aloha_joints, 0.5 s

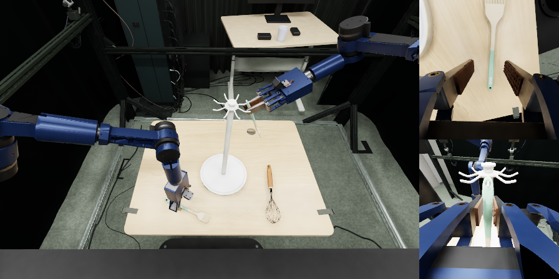R joints -7 49 -56 -6 -77 78, 492 -122 387, -28 88 -37, 95 31 0, 14. L joints 20 79 -72 104 -64 -143, 329 112 50, 0 0 -100, -91 41 0, 50. Torso joints 23. Base. Camera 24 1 803, 64 0 -77, 0 -100 -1
[0.350, 1.386, -1.265, 1.816, -1.111, -2.490, 0.66, -0.129, 0.858, -0.973, -0.099, -1.335, 1.370, 0.19, 0.023, 0.000, 0.000, 0.000]

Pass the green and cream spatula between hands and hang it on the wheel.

[0.350, 1.386, -1.265, 1.816, -1.112, -2.490, 0.67, -0.303, 1.052, -0.682, 0.187, -1.536, 1.175, 0.00, 0.023, 0.000, 0.000, 0.000]
